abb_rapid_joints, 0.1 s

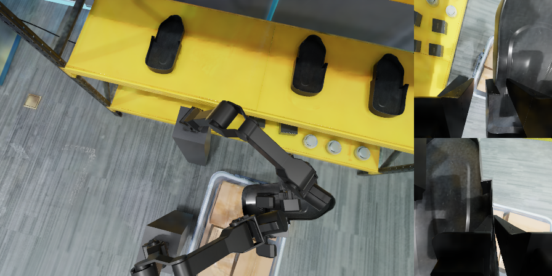R joints 33 97 61 -18 13 17, 379 -50 149, 61 13 -78, 20 -98 0, 2. L joints -25 115 97 -63 -5 -41, 387 91 155, 18 2 -98, 29 -96 4, 48. Camera 127 -5 1003, -6 22 -97, 97 24 0
T_ROB_R: MoveAbsJ [32.9,97.2,61.4,-17.7,13.4,17.0], vmax, fine, tool0;
T_ROB_R: g_MoveTo 1.6;
T_ROB_L: MoveAbsJ [-24.6,114.6,96.9,-63.2,-5.2,-41.1], vmax, fine, tool0;
T_ROB_L: g_MoveTo 47.9;

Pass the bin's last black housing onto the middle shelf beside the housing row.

T_ROB_R: g_MoveTo 0.0;
T_ROB_L: MoveAbsJ [-24.7,114.9,96.8,-62.8,-5.5,-41.3], vmax, fine, tool0;
T_ROB_L: g_MoveTo 5.4;
